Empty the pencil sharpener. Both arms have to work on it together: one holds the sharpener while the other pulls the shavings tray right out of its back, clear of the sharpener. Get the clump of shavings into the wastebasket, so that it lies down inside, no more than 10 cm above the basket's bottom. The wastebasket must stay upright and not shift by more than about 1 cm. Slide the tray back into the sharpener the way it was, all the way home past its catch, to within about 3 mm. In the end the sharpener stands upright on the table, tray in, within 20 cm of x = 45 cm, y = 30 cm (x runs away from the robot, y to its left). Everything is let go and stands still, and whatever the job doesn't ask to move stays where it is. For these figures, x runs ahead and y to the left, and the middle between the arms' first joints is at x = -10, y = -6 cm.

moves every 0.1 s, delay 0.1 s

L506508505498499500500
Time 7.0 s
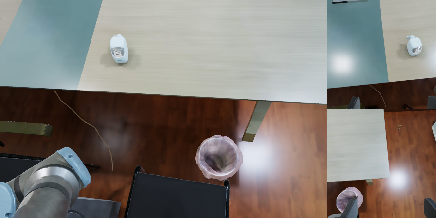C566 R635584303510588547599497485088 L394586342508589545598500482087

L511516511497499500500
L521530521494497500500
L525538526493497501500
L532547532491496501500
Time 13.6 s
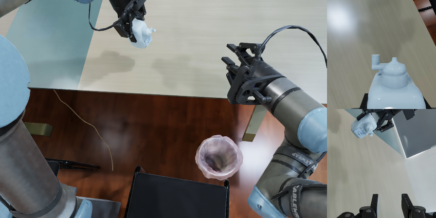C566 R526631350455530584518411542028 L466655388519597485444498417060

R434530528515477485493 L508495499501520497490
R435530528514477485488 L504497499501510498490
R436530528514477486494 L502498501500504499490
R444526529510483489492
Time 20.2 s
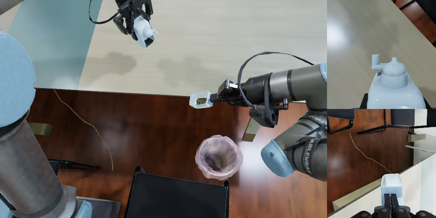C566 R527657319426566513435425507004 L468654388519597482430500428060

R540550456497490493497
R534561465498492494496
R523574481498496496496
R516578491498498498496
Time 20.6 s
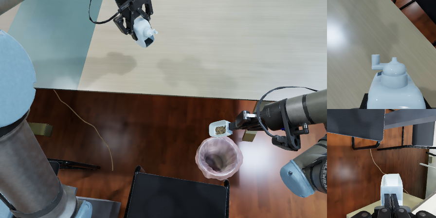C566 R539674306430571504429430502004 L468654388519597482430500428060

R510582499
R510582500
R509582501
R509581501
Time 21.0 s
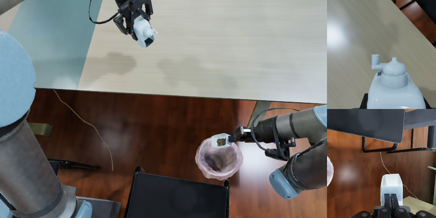C566 R544707306430572502428430502004 L468654388519597482430500428060

R509581500
R509581501
R510581501497502500496
R511581501495505500496
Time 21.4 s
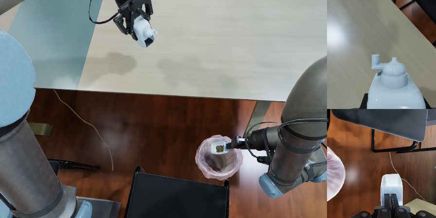C566 R546732307430572502428430502004 L468654388519597482430500428060

R513581501490510500496
R514581501486514500496
R516580502481519501496
R517580502478522501496
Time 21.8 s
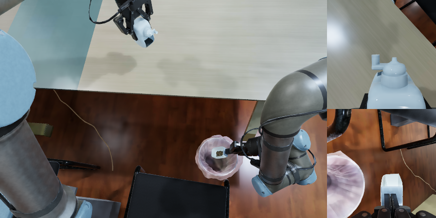C566 R550762308430572503430432521004 L468654388519597482430500428060

R518580502475526501496
R518580501473527501496
R513556500468532501496
R508532499464536501496
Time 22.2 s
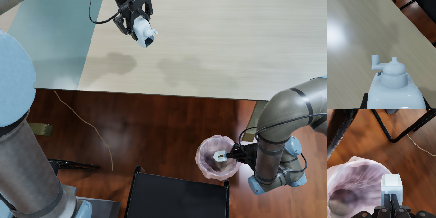C566 R556790310430572503445444562004 L468654388519597482430500428060

R503509498461539501496
R502505497461540501496
R501502497461540502496
R501501499462540501496
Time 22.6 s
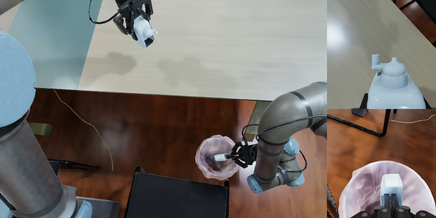C566 R557795310431572502486484598004 L468654388519597482430500428060

R501501499462539502496
R501501498461539501496
R500500499465535502496
R500501498469531501496
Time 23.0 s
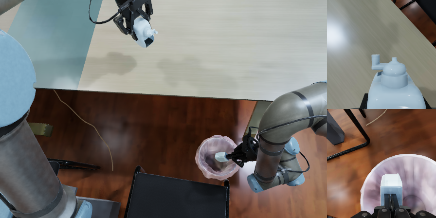C566 R557795310431572502540536584004 L468654388519597482430500428060

R501500499478523501496
R501501498483518500496
R501501498492509500496
R501502497496503500496
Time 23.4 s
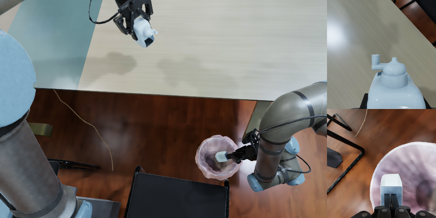C566 R557794310431572503558553562004 L468654388519597482430500428060

R501502497
R501502497
hold
hold
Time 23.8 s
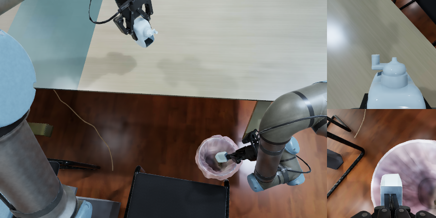C566 R557795310431572502557553562004 L468654388519597482430500428060

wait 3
R500499499506495500496
R500498499511489499496
R500497499521479499496
R500496500526473499496
R499493502533465499496
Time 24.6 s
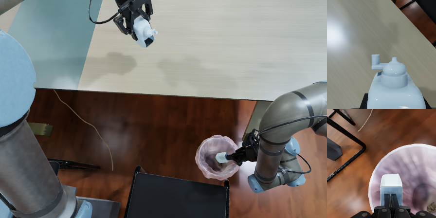C566 R557794309431572502541537583004 L468654388519597482430500428060

R499492502536462499496
R499490502539460498496
R498488501539461499496
R494473500538461499496
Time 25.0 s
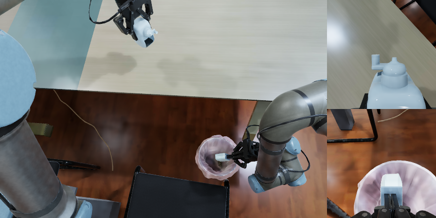C566 R557791309431572502494492600004 L468654388519597482430500428060

R491461499538461499496
R488447499539460498496
R487445499539461498496
R485436498538461499496
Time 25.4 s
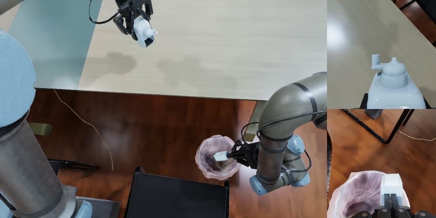C566 R554775308431572502449449569004 L468654388519597482430500428060

R484431497537462499496
R485424497531467499496
R486421498526473499496
R488420499517482500496
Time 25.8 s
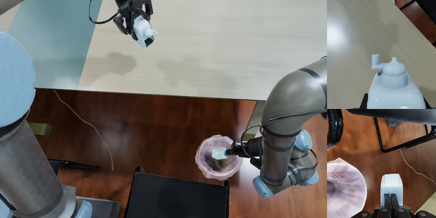C566 R549752307431572502430432522004 L468654388519597482430500428060

R489420499512488500496
R490420499506495500496
R491419498503498500496
R491419498
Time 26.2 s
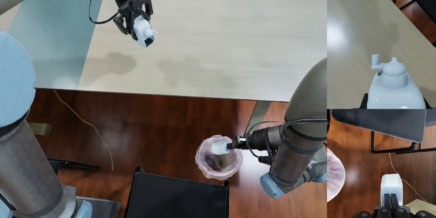C566 R545720306431572502428430503004 L468654388519597482430500428060

R491419498
R491420499
R491419499
R488420503
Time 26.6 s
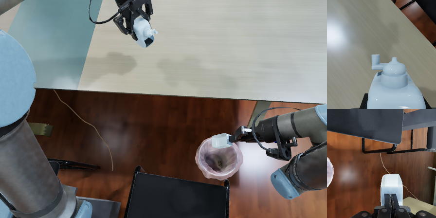C566 R542690305430572502428430503004 L468654388519597482430500428060

R486420506501502501496
R476429521502505504496
R468435532503508506496
R459452547504511508496
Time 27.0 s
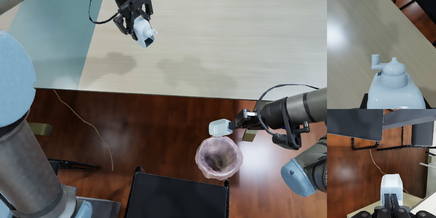C566 R536667309429570506430429504004 L468654388519597482430500428060

R455462554504512508496
R452475561505515511496
R452478562505517512496
R452484563506522515496
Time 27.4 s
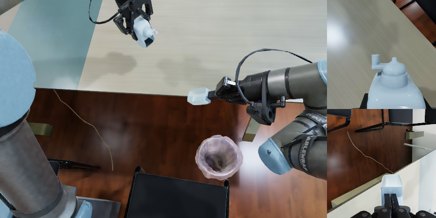C566 R517652332423558525443419512004 L468654388519597482430500428060

R452486564507525517496
R454491562508527520496
R456493561509528520496
R462499550507523516496
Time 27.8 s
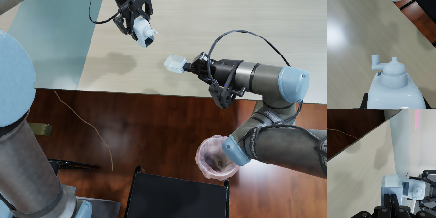C566 R500648355425536555469407518004 L468654388519597482430500428060

R466502541505517512496
R475507528502508506496
R479509521501503503496
R489507510
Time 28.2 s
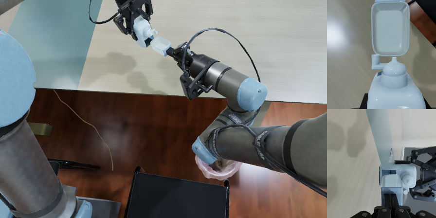C566 R491649367431526567481403518004 L468654388519597482430500428060

R495502504
R499500499
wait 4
R498500501
R496501502
R495502504
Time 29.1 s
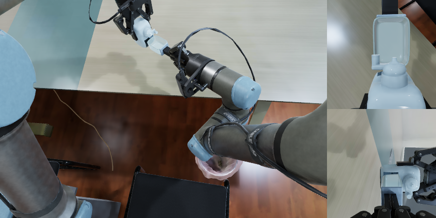C566 R488651369431525567482403518004 L468654388519597482430500428060

R495503504
R496503504
R496502504
R497501503
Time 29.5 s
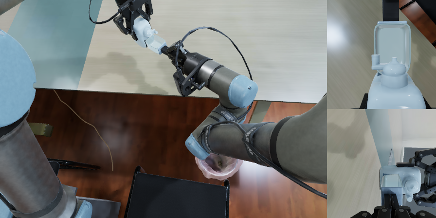C566 R486651370431525567482403518004 L468654388519597482430500428060

R497499503
R497500503
R497500504
R498501503
